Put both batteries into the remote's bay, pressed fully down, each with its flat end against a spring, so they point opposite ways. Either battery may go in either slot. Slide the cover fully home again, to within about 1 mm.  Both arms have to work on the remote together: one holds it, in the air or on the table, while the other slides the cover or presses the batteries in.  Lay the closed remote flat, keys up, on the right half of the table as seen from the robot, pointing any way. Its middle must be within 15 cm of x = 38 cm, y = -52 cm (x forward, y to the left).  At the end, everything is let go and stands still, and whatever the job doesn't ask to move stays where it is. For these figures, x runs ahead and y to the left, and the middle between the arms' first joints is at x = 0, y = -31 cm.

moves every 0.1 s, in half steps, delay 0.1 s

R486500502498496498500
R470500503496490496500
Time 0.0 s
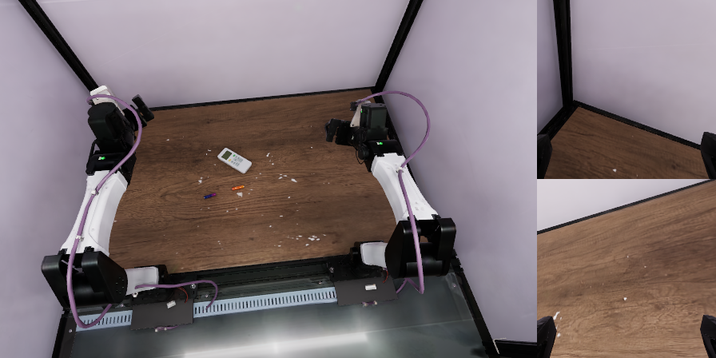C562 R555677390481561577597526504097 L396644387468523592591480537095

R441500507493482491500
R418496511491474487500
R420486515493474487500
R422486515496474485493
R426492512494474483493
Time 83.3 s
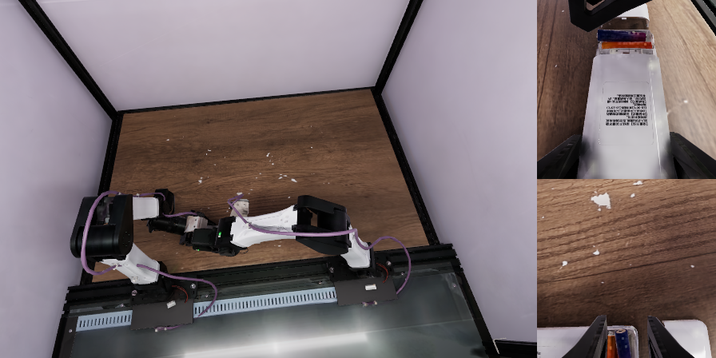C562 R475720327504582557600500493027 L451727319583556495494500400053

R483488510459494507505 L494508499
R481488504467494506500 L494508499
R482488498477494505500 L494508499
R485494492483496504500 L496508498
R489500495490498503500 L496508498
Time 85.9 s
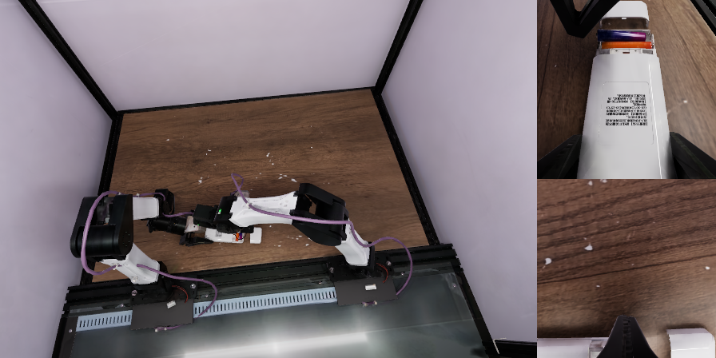C562 R474724329505593535600496495000 L451727319583556495494500400053

L494508499
R494500495502498502500 L496508500
R489500493502496502500 L496508500
R492500485502494500500 L496508498
R494500479500494498500 L494508499
R499502476500492496500 L494508499
R499502472500492496500 L494508499
R502502468501490494500 L496508498
R502502468501490494500 L496508500
R502504468501490494500 L496508500
R502504464499490494500 L494508499
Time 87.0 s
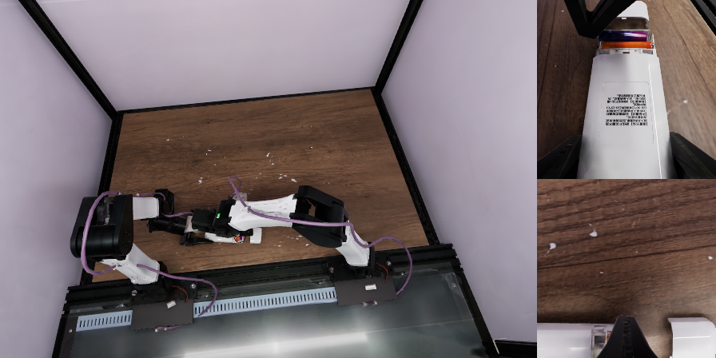C562 R474724326505593536600496498000 L451727319583556495494500400053

R502504462499490494500 L494508499
R503508460497490494500 L496508500
R503512460495490493500 L496508500
R503516460493492493500 L496508500
R504520462493492493500 L494508499
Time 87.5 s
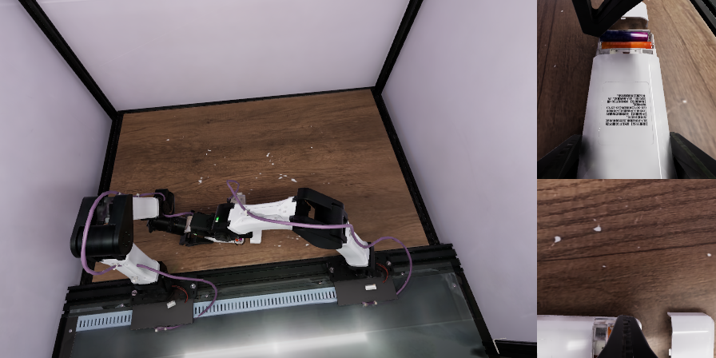C562 R473723325505592539600495500000 L451727319583556495494500400053

R506522468493494493500 L494508499
R509520477493496493500 L494508499
R508520481495498493500 L496508500
R508520481495498493500 L496508500
R508518483495498493500 L496508500
R510518483495498493500 L496508500
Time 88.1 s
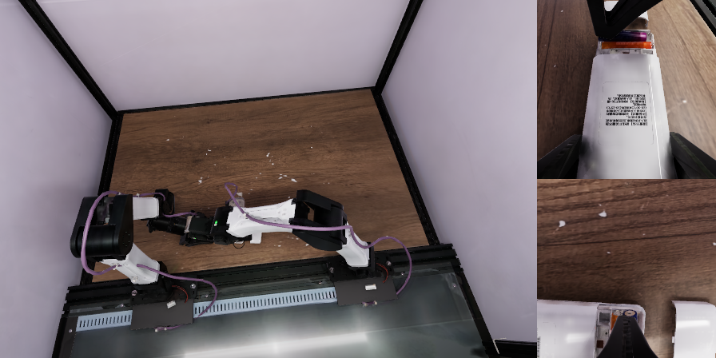C562 R473723323505593538600494502000 L451727319583556495494500400053

R510518483494498495500 L494508499
R510518485494498495500 L494508499
R509516489496498496500 L494508501
R511516493 L496508500
R510514497 L496508500
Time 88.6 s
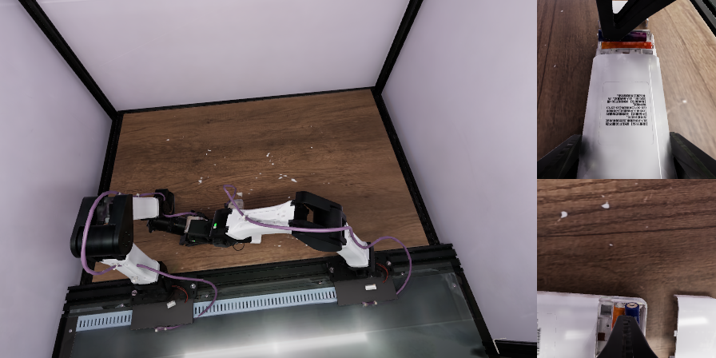C562 R472724321504593538600494504000 L451727319583556495494500400053

R510514497 L496508500
R510514497 L496508500
R510514497 L496508500
R510514497 L494508499
R510514497 L494508501
R510514497 L494508501
R510514497 L496508500
R510514497 L496508500
R506492497498500502500 L496508500
R502472498499500508500 L496508500
R498452500498502514514 L494508499
R496434502500502520506 L494508499
R498438516501510522524 L494508501
R500440534505518523516 L496508500
R495442542509520523515 L496508500
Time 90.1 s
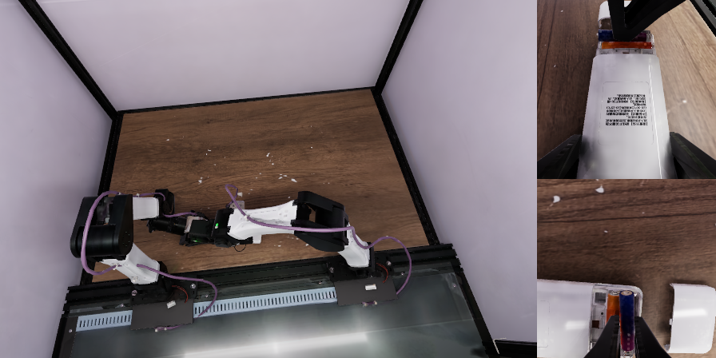C562 R473723319504594533600495504017 L451727319583556495494500400053

R495454540510518519500 L496508500
R495462540510516515500 L496508500
R494464536510512515500 L496508500
R492470533511510513500 L494508499
R494476534511510511500 L494508501
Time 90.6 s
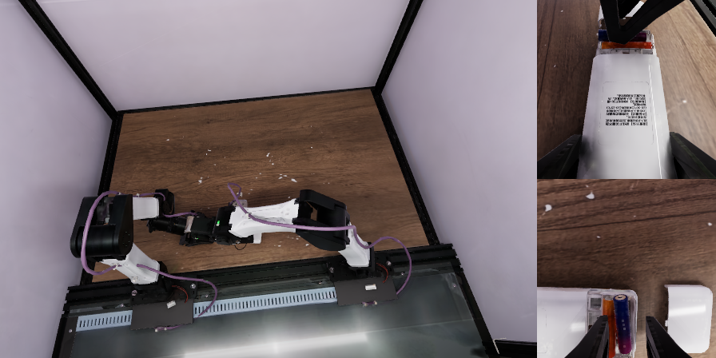C562 R474723320504595532600496499024 L451727319583556495494500400053

R494480534511510509500 L494508501
R496482534511508507500 L496508500
R496482534511508507500 L496508500
R494480534511508509500 L496508500
R492476533511508509500 L496508500
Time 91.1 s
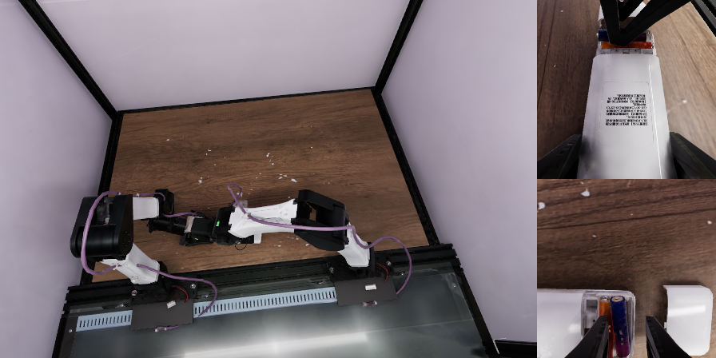C562 R475724320505595532600495499024 L451727319583556495494500400053

R492474533511508509500 L494508499
R494474534511508509500 L494508499
R492474533511508511500 L494508501
R492474531511508511500 L496508500
R493476527511506509500 L496508500
R494476521509504507500 L496508500
R493478509507500507500 L496508500
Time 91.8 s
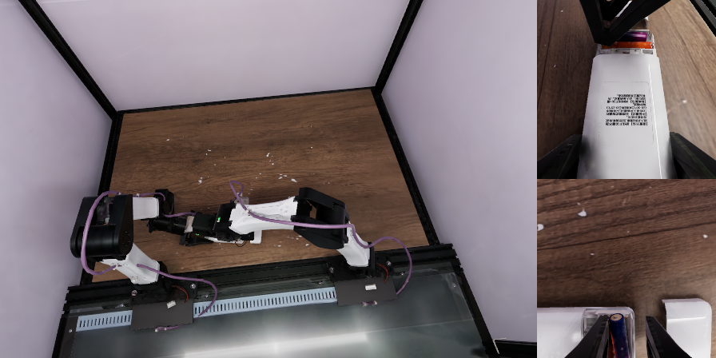C562 R475724323506594534600496495024 L451727319583556495494500400053

R492480501503498506500 L496508500
R492482499501498506500 L494508499
R496490498 L494508501
R498500496 L494508501
R500506496 L496508500
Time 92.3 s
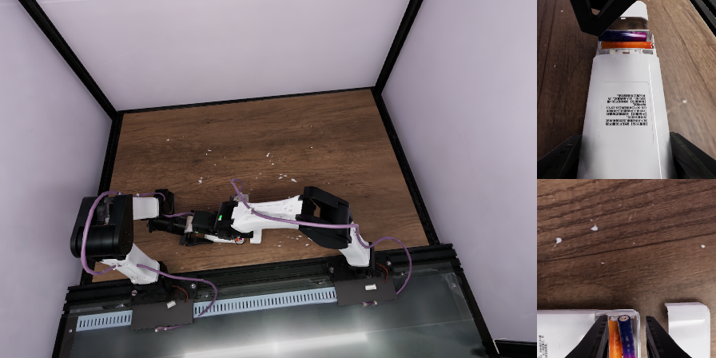C562 R474721324502593536600500495024 L451727319583556495494500400053

R500506496 L496508500
R500506496 L496508500
R500506496 L496508500
R500506496 L494508499
R502506496 L494508499
R502506496 L494508501
R502506498 L496508500
R502504498 L496508500
R500504498 L496508500
R500504498 L496508500
R500510498498500498500 L494508499
R502516500498500496500 L494508499
R502518498 L494508501
R502524498499500494500 L496508500
R504528498499500492500 L496508500
R504528498499500492500 L496508500
R504520498499500494500 L496508500
R502514500498500496485 L496508500
R502510500500500498485 L494508499
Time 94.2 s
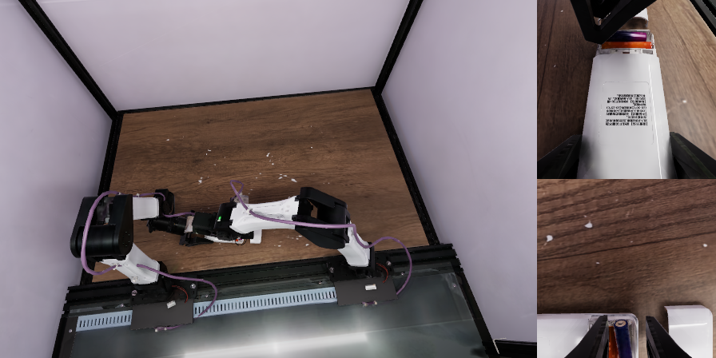C562 R474723324504593536600498495022 L451727319583556495494500400053

R502510500500500498490 L494508501
R504510498 L494508501
R506510499 L496508500
R506510499 L496508500
R506510499498502496509 L496508500
R506510501498502496509 L496508500
R506508501498502496507 L494508499
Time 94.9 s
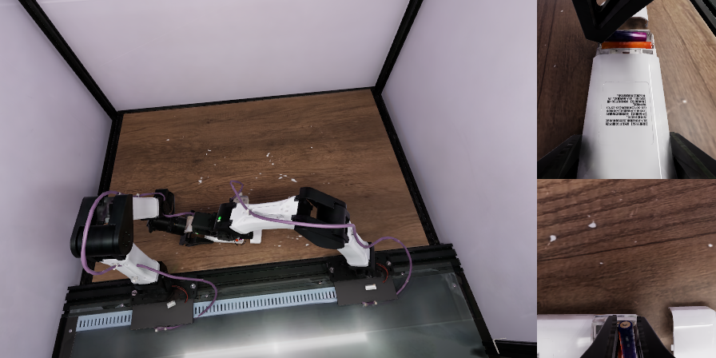C562 R474724324504593536600498495015 L451727319583556495494500400053

L494508499
L494508499
L496508500
L496508500
L496508500
L496508500
L494508499
L494508499
L494508499
L496508500
L496508500
L496508500
L496508500
L494508499
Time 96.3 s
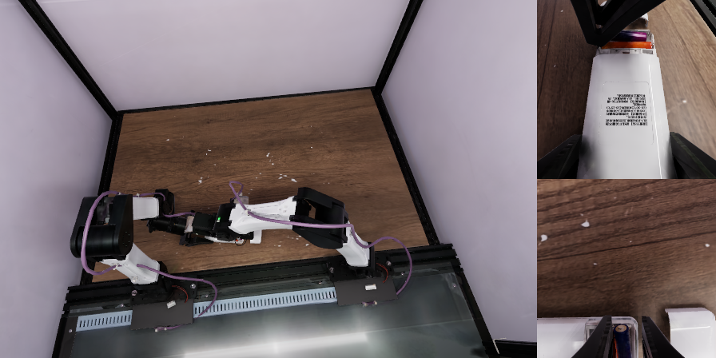C562 R475725324505593536600496495019 L451727319583556495494500400053

R496498498 L494508499
R496498498 L494508501
R496498500 L496508500
R496498500 L496508500
R494500501 L496508500
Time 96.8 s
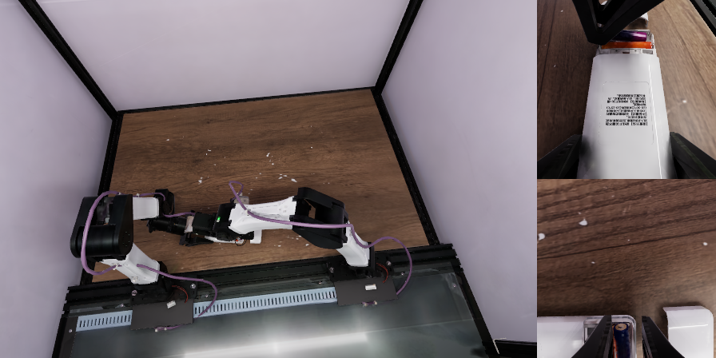C562 R475724324506593535600496495019 L451727319583556495494500400053

R494498501 L496508500
R494498503 L496508500
R494498503 L494508499
R493498511 L494508501
R494498517504504504500 L494508501
R496498522504504504500 L496508500
R498498520504504504500 L496508500
R497498526504506504506 L496508500
R497498530503506506506 L496508500
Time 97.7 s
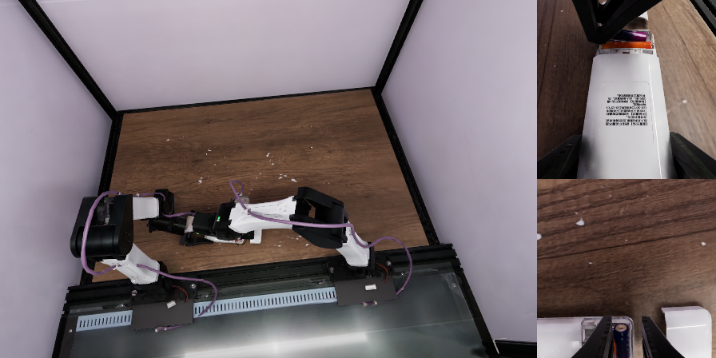C562 R475725325507594535600495494020 L451727319583556495494500400053

R496498532503508506500 L496508500
R495498528503506506500 L494508499
R496496520504504504500 L494508501
R496496514 L494508501
R495494511 L496508500
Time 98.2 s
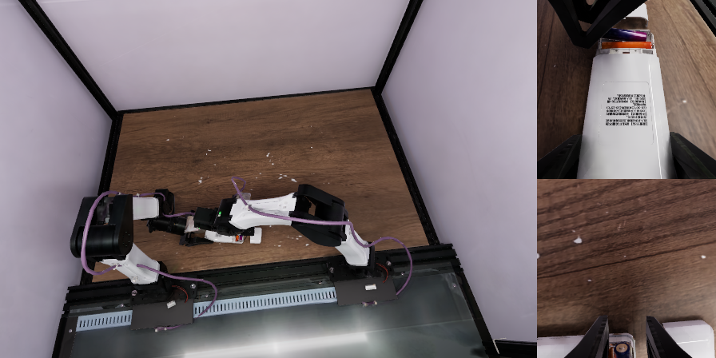C562 R475725327507594534600496491024 L451727319583556495494500400053

R495494511 L496508500
R495494511 L496508500
R495494511 L496508500
R497494512 L496508500
R499494508 L494508499
R499494506 L494508501
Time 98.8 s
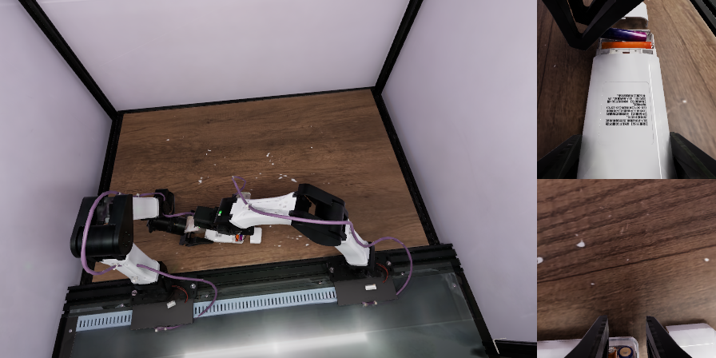C562 R475725328506594535599498490024 L451727319583556495494500400053

R500494504 L494508501
R500496502 L496508500
R500494502 L496508500
R500496502 L496508500
R500496502 L496508500
R500496502 L494508499
L494508499
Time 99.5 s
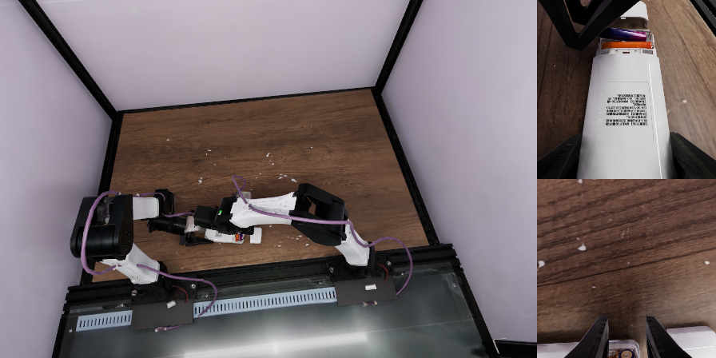C562 R475725329506593535599498490024 L451727319583556495494500400053

L494508499
L496508500
L496508500
L496508500
L496508500
L496508500
R500498500500500500475 L494508499
R500498500500500500475 L494508501
R500498500500500500486 L494508499
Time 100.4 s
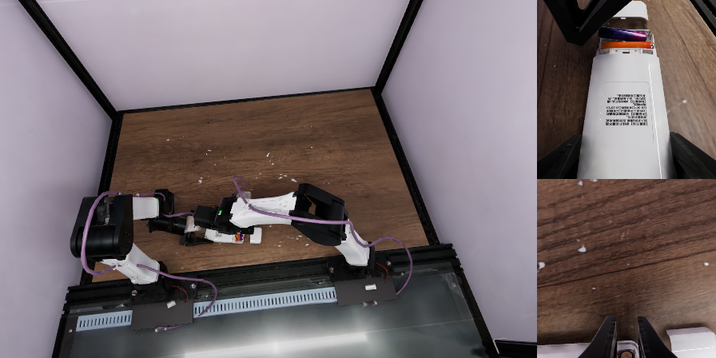C562 R475725329506593536599498490007 L451727319583556495494500400053

L496508500
L496508500
L496508500
R499498492500498500500 L496508500
R496496483500496500500 L494508499
R497498477500492500500 L494508499
R497498473500492498500 L494508501
R498498468498490498500 L496508500
R498498466498490496500 L496508500
R500500464498490496500 L496508500
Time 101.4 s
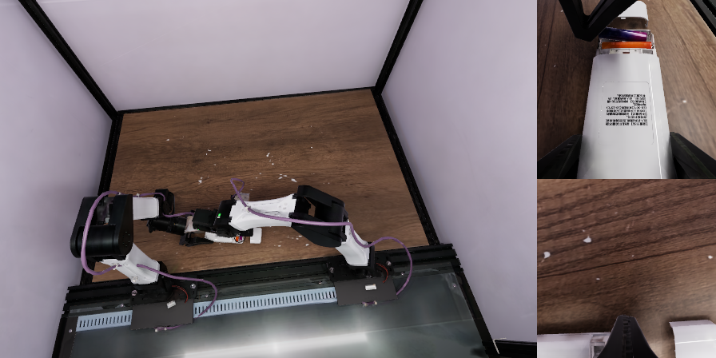C562 R474725327505593537600498492000 L451727319583556495494500400053

R499500460496490496500 L496508500
R501502460494490495500 L496508500
R503506458493490495500 L496508500
R503510454489490495500 L494508501
R505514456489492495500 L494508501
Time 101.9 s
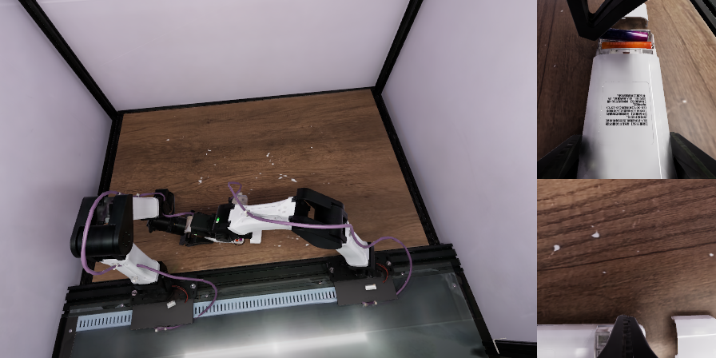C562 R473724326504591541600498495000 L451727319583556495494500400053

R505518456487492494500 L494508501
R507518458487494494500 L496508500
R507518458487494494500 L496508500
R507518458487494494500 L496508500
R507518458487494494500 L496508502
R507518458485494494500 L494508501
R508518463487494494500 L494508501
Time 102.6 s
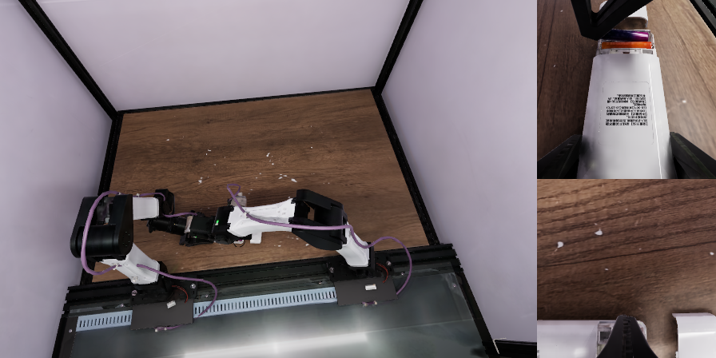C562 R473723325504591542600497497000 L451727319583556495494500400053

R510518469487496494500 L494508501
R513512495495500493500 L496508500
R515510512498504496500 L496508500
R513508510 L496508500
R513508510 L496508502
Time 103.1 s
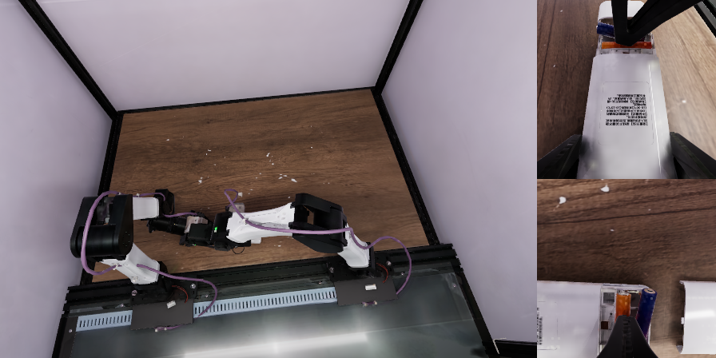C562 R472725318502593536600497501000 L451727319583556495494500400053

R513508510 L496508502
R513508510 L496508502
R511508509 L494508501
R509508507 L494508501
R509508507 L494508501
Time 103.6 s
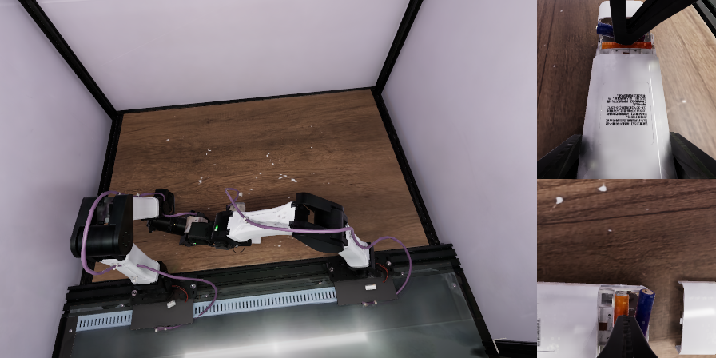C562 R472725319502594535600497500000 L451727319583556495494500400053

R509506507 L496508500
R509506507 L496508500
R509506507 L496508500
R509506507 L496508502
R509506507 L496508502
R509506507 L496508502
R509506507 L494508501
R509506507 L494508501
R499498506504500500500 L494508501
R490490503503498506500 L496508500
R485464504504498515500 L496508500
R479436506505500523500 L496508500
R485440528506502519514 L496508502
R490444551506506515514 L496508502
R491458565507506511525 L496508502
